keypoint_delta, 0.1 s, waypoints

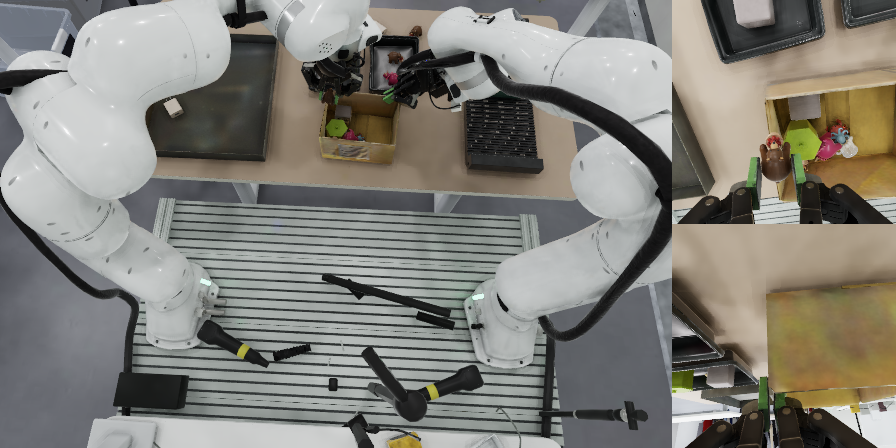R 138 896 667, -64 77 9, -14 0 -99, 4. L -14 846 632, -10 99 2, 97 10 -22, 28. Camera 988, 0 94 34, 100 0 0

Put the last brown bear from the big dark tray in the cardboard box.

R500501502498500492500499501 L536544508479498506519502496
